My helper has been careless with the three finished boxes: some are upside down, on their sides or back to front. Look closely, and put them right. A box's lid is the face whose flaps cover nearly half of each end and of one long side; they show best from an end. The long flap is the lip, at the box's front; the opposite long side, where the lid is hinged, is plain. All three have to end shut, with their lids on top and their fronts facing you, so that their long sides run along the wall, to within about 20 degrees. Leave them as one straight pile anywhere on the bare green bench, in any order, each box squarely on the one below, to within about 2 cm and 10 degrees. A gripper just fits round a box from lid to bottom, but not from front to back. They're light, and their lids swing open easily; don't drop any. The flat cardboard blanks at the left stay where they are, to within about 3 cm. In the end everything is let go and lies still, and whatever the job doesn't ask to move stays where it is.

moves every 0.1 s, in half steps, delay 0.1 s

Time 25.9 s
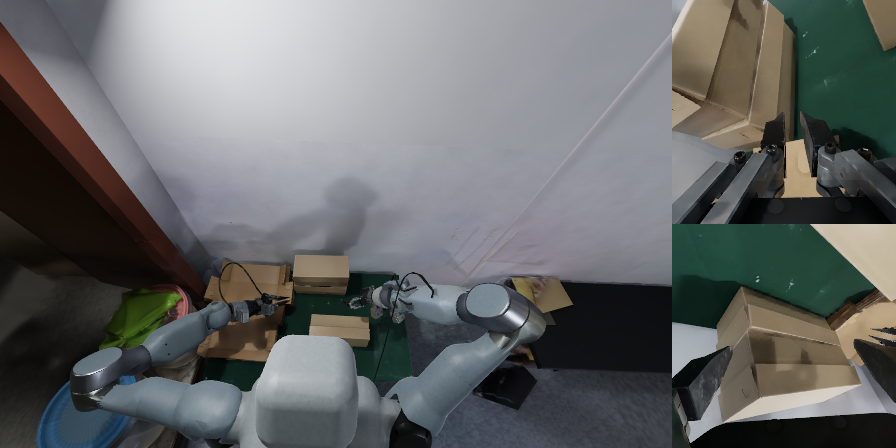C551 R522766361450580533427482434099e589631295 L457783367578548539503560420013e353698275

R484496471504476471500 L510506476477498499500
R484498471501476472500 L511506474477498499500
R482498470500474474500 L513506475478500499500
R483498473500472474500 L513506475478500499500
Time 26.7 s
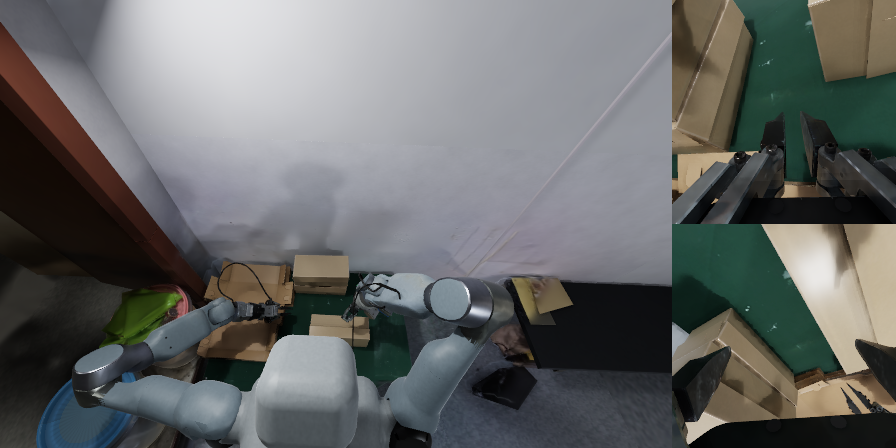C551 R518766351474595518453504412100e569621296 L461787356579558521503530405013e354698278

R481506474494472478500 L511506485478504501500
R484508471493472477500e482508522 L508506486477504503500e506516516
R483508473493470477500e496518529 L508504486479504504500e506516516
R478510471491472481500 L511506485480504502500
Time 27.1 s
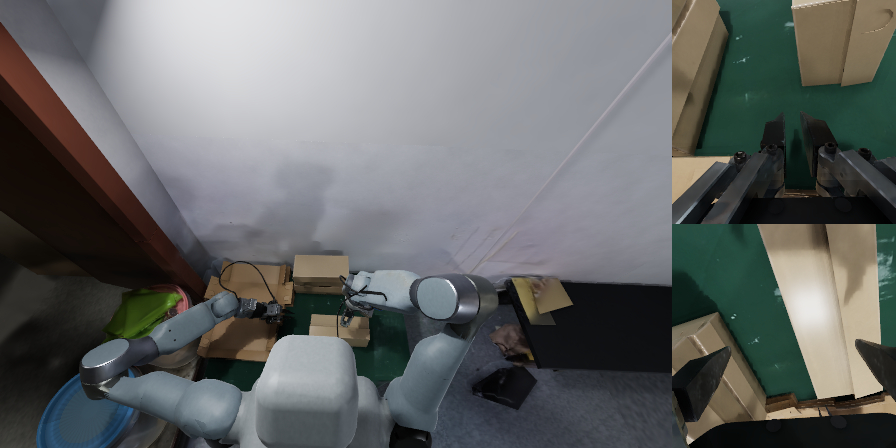C551 R516767345490599509475506403100e562621300 L463789351578562506498512401013e355700283

R480512472490474483500 L509508484483504504500
R484514476491478485500e479516528 L507506490488502503500
R488512482493484491500e497520527 L508502492491502500500
R486512483495490496500 L507502494
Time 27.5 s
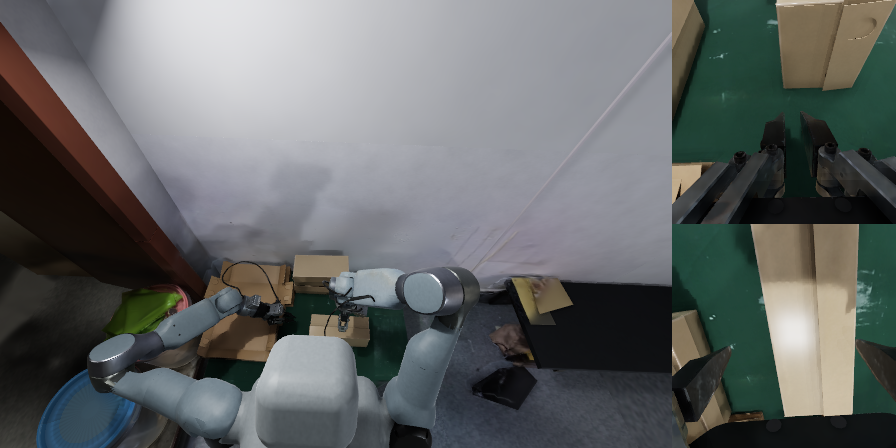C551 R514769341499600503489503401100e558623304 L465790348577564499496503400013e356701285

R492510488497494497500 L504502495497500501500
R494510489 L504502495
R496510489e510512513 L507500494
R496510489498496499500e511514514 L507500494498500499500
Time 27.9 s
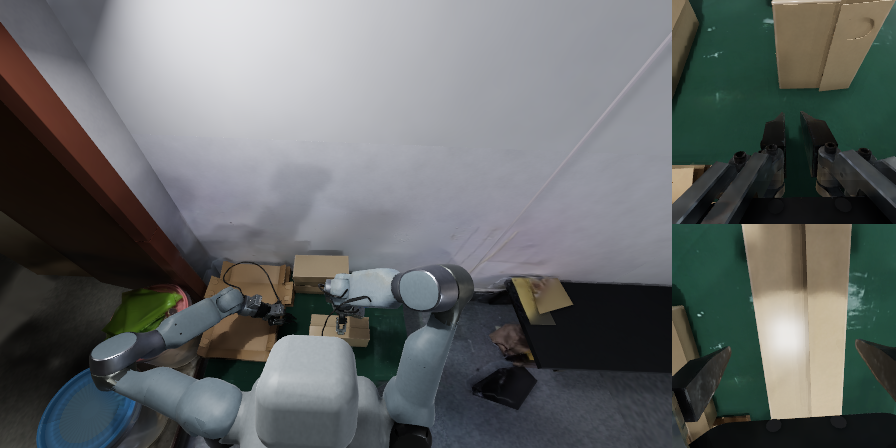C551 R513771339501600502491502400100e558625306 L465791348577564498496502400013e357702286

R495510487 L507500494
R494508489496498498500 L505502493497500501500
R497506492 L504500495
R498504495 L503498497
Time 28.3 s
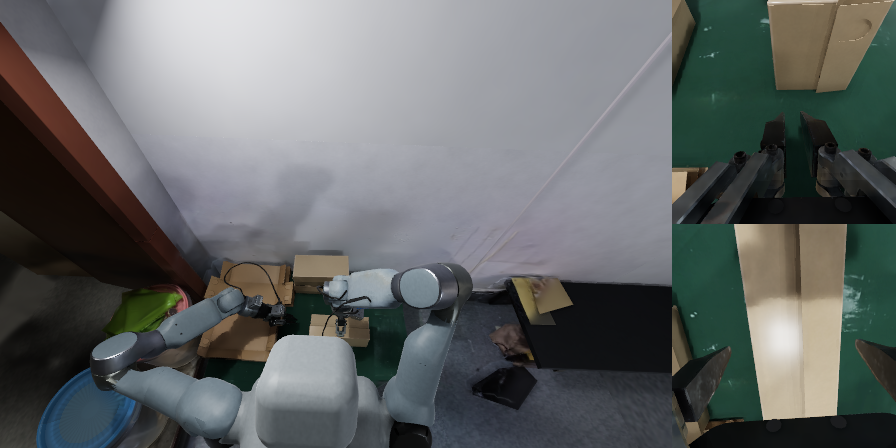C551 R512772338502600500493501400100e558626308 L466791347577564497496501400013e357702286

R497502497
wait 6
R498516499
R496532498
R495538496497500501500
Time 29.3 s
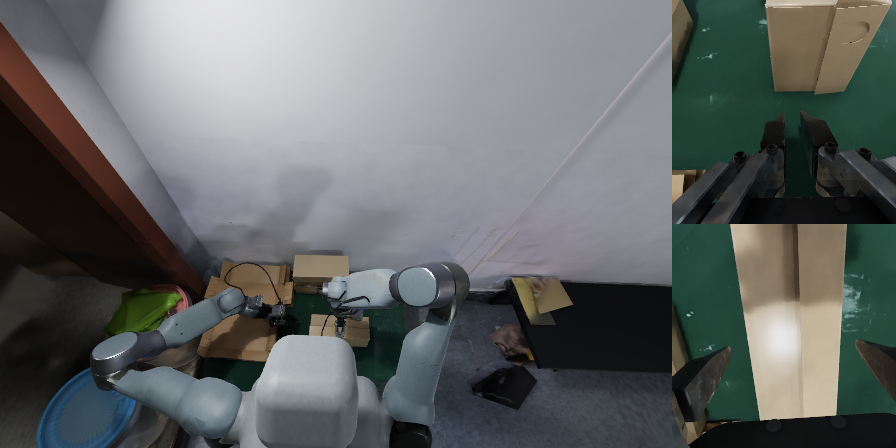C551 R511775337502600500493500400100e557628310 L466791347577564497496501400013e357702287

R499534497e506530531
R502534501e511532531
R500536500
R500538500
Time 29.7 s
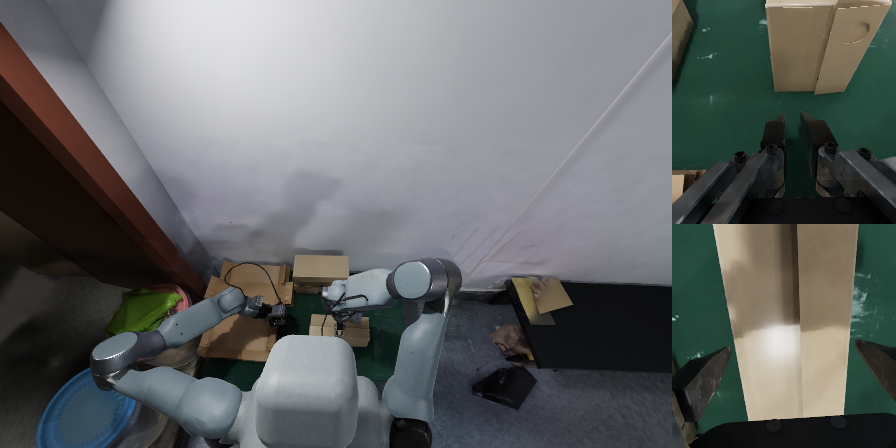C551 R511782337502600499493499400100e557633316 L466791347577564497496501400013e357702287

R500538500
R500524500498500499476
R500508500498500499476e509514508
R501500503500500500482e514508504
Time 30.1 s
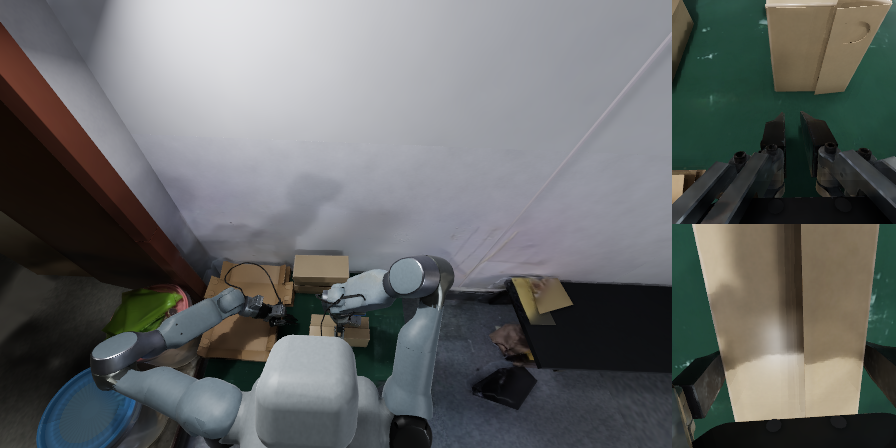C551 R511787337502600499494499400088e556637319 L466791347577564497496501400013e357702287

R500500500499500502489
R500500500500500500489
R500500500500502500489
R500482500503504503490
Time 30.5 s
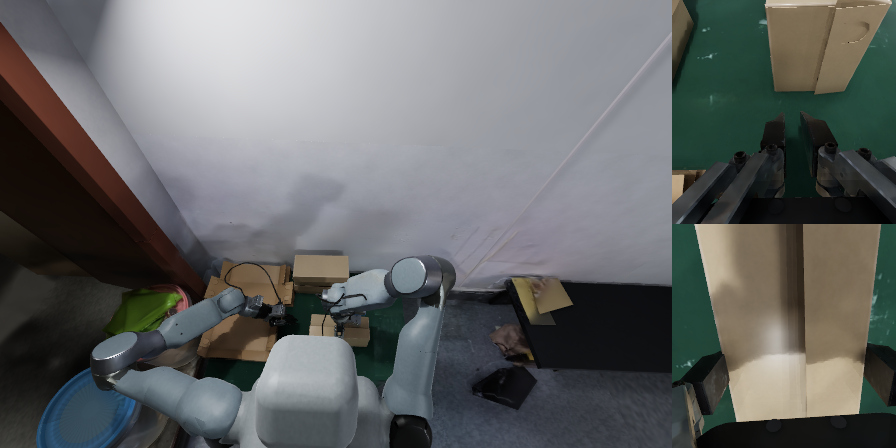C551 R511787337502600499493499400088e559637319 L466791347577564497496501400013e357702287

R501464498507508505490
R500462500512518507490
R500470500516526509490
R502478494515530511490
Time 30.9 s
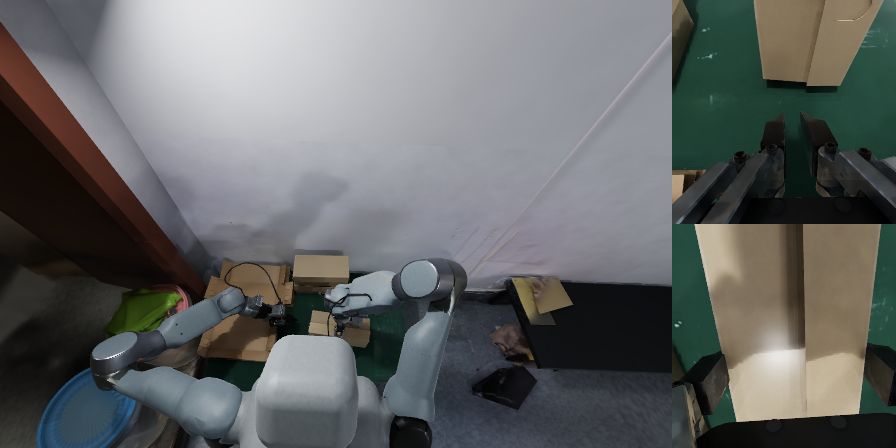C551 R512781336497600507477506403088e564634314 L466791347577564497496501400013e357702287

R501480494514532513490
R502482494512532512490
R502482494511532514490
R502482494511534514490
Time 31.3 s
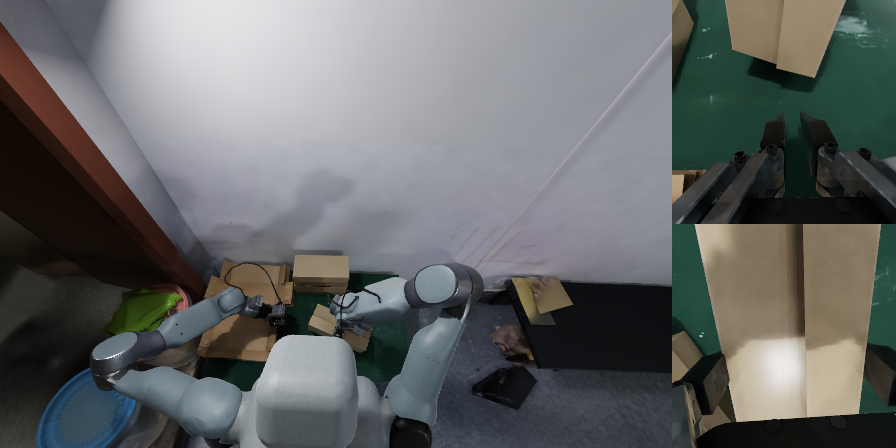C551 R511778336491598517456511411088e570632310 L466791347577564497496501400013e357702287

R502482494510534513490
R502482494507534514490e548510486
R502482496506534516490e551514487
R496484494504534517490
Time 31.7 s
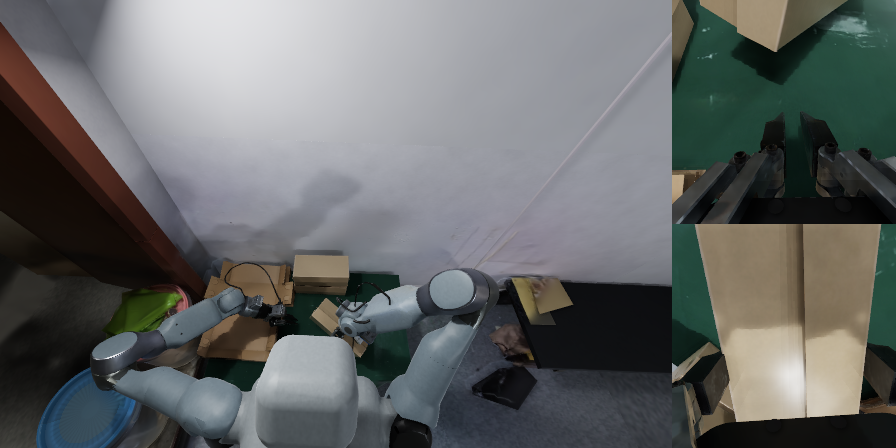C551 R512774334486596526430509429088e578632307 L466791347577564497496501400013e357702287

R499484493501534513490
R499480497501534513490
R498480499500534515490
R497480497498534514490
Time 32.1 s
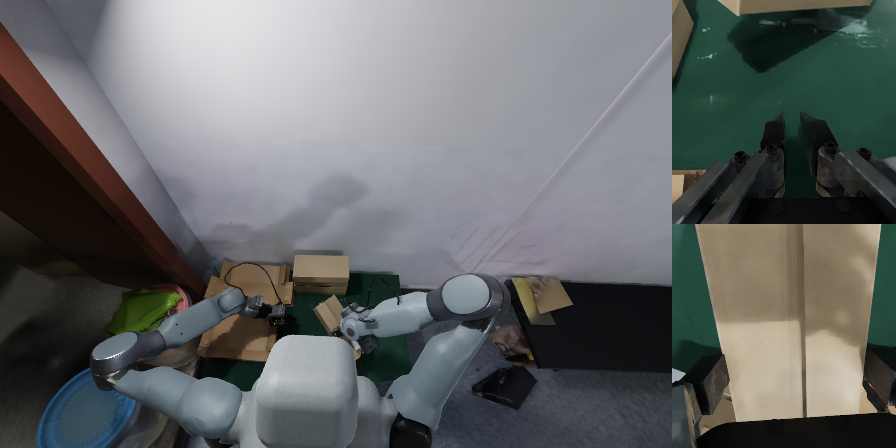C551 R512772333484595528415501447088e583633304 L466791347577564497496501400013e357702287

R496478498497536512490
R496478500495534511490
R497478501494534513490e532512486
R497478501493536512490e532514486
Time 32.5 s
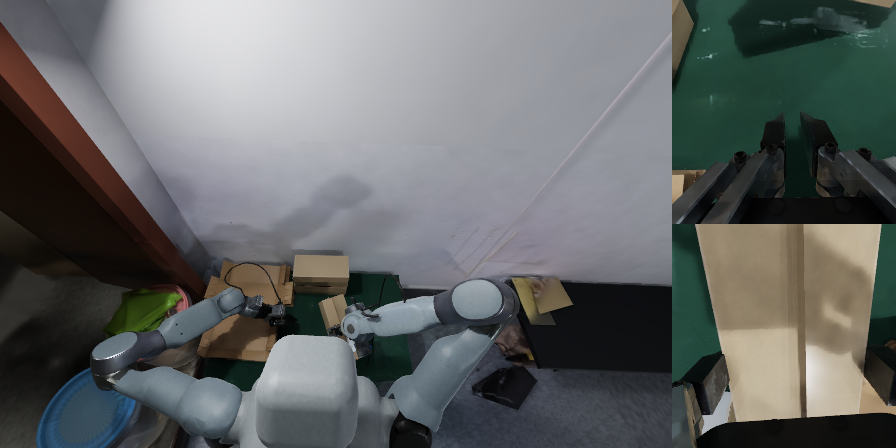C551 R512769332484595528404492472088e587634302 L466791347577564497496501400013e357702287

R496480498492536509490
R496480500492534509490
R496480500492534509490
R498490506491536507490
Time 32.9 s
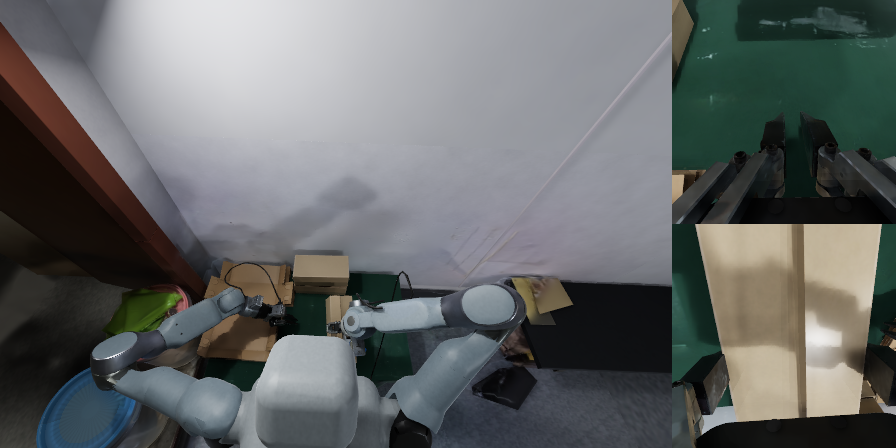C551 R512766330485596524401484499088e591636301 L466791347577564497496501400013e357702287

R497500507491536507490
R498508510489534506490
R498514510488534503490
R498514514488536503490
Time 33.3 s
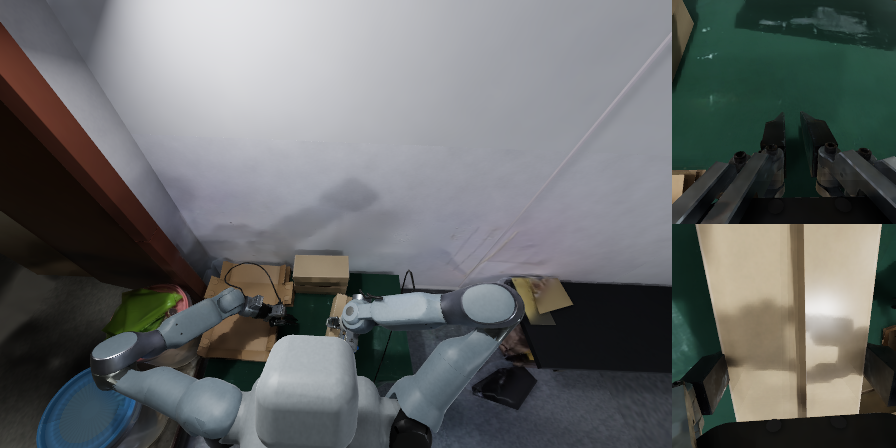C551 R511767331487597519405482527088e591639303 L466791347577564497496501400013e357702287

R499514513488536503490e501528527
R498514514490536502490e501530527
R496514514490536502490
R497514512488536502490
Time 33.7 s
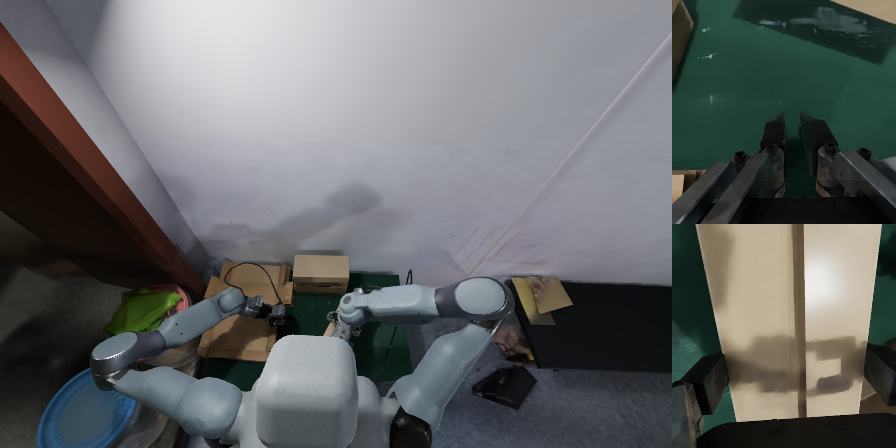C551 R511770332490599514416484552088e591643308 L466791347577564497496501400013e357702287

R497516512489536500490
R497516512491536500490
R497514512491536500490
R497514512492538499490
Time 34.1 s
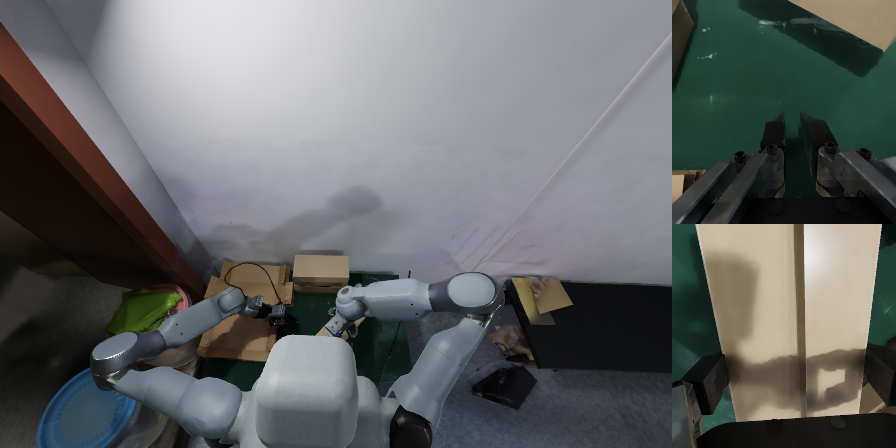C551 R511773333493599508434490574088e589647312 L466791347577564497496501400013e357702287

R496516514494538499490e476498516
R495516511494536499490e473492512
R504514515494536498490
R503514514496538498490
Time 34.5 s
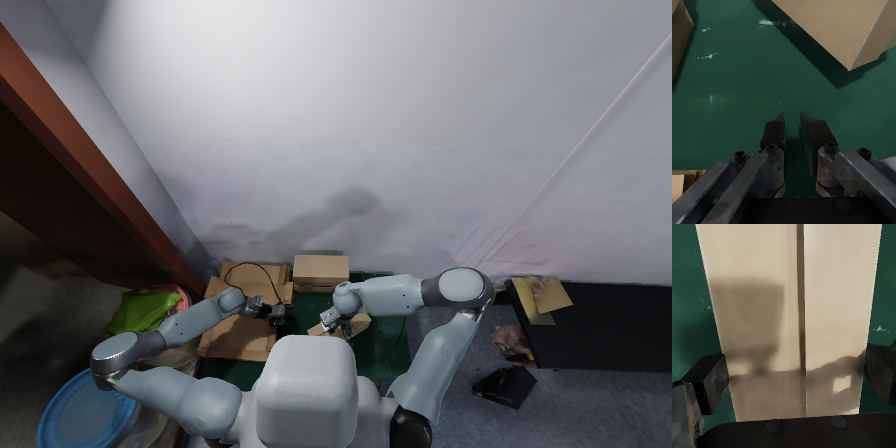C551 R511777335496600503460496592088e584647316 L466791347577564497496501400013e357702287

R498516510496538498490e474492510
R496516509496538500490e449464506
R504514515499536497490
R508516517500536496490
